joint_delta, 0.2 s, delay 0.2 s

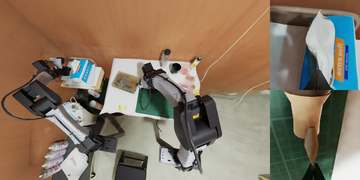R joints 28 121 87 -50 16 -59, 389 -77 26, 21 -20 -96, 97 -4 22, 1. L joints 48 146 114 -19 30 30, 480 630 27, 74 7 -67, 10 -99 2, 0. Camera 133 -13 643, 34 12 -93, 15 -99 -7

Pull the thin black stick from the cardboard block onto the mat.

R498501496484503497499 L503489502508534501500
